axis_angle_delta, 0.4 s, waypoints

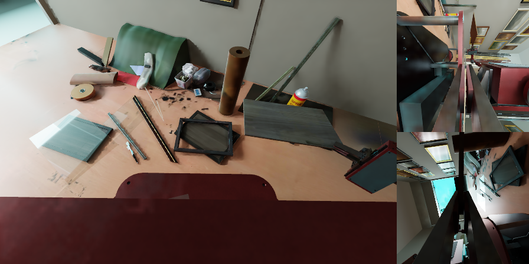R 350 -450 458, 68 72 -10, -17 3 -98, 5. L 140 338 346, 24 -97 -1, 0 -1 100, 2. Base. Camera 95 0 908, 56 -1 -83, 1 -100 1

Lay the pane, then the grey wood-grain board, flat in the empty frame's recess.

right position: 0.0 0.0 0.0; rotation: -0.73 0.47 0.49 0.1; gripper: 0.0
left position: 0.7 1.9 0.1; rotation: 0.91 0.39 -0.15 0.3; gripper: 0.0
base: 0.0 0.0 0.0
